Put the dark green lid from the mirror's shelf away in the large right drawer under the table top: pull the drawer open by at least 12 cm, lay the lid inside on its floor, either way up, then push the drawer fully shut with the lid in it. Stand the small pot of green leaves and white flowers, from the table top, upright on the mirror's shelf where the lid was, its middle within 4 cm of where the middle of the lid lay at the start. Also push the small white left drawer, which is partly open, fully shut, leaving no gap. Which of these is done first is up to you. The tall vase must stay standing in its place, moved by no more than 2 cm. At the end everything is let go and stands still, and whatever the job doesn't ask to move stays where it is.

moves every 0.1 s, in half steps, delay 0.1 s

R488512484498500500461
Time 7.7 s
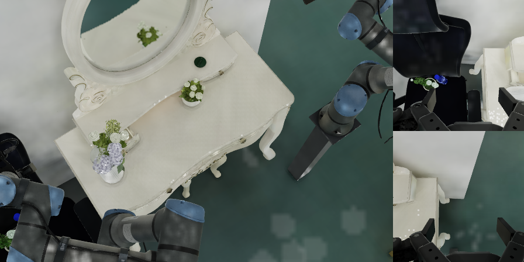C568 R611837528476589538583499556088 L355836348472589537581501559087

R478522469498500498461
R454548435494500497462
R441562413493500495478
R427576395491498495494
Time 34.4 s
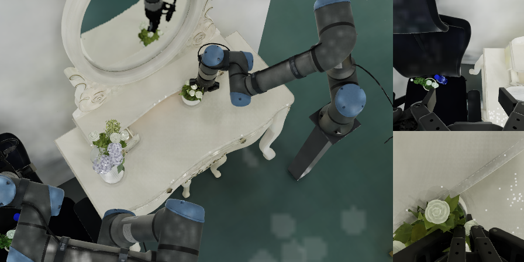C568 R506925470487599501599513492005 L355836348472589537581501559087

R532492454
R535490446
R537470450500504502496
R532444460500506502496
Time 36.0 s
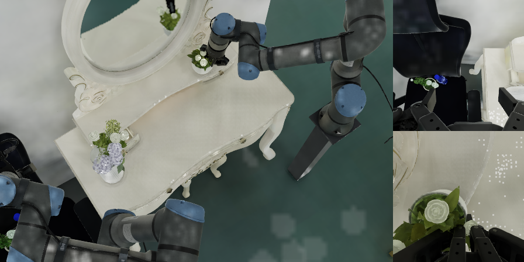C568 R516897492490599507582513444005 L355836348472589537581501559087

R497534510
R499530504
R500516500
R500508500
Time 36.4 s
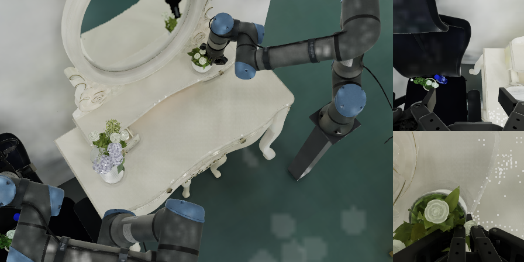C568 R516902493490599507581512443005 L355836348472589537581501559087

hold
hold
R498500500500500500528
R498500500500500500528
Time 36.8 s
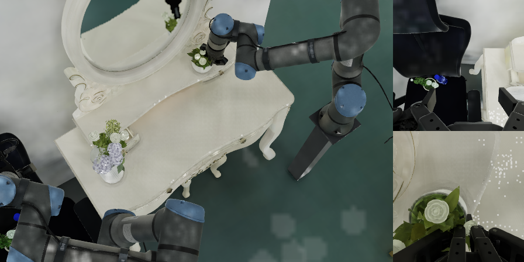C568 R516903493490599507581512443005 L355836348472589537581501559087

R498500500500500500528
R500498500500500500515
R502476498
R504454497
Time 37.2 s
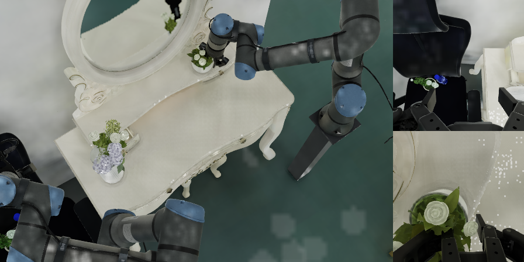C568 R516902493490599507581512443033 L355836348472589537581501559087

R510414487504498503500
R513392480506494501500
R515386446520482501500
R515398417530470500500
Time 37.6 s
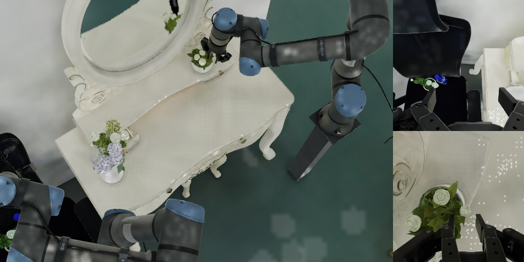C568 R518885490490599511583514447033 L355836348472589537581501559087

R502438381542458500500
R487468373548452500500
R455512369549452498500
R436532374546454500500
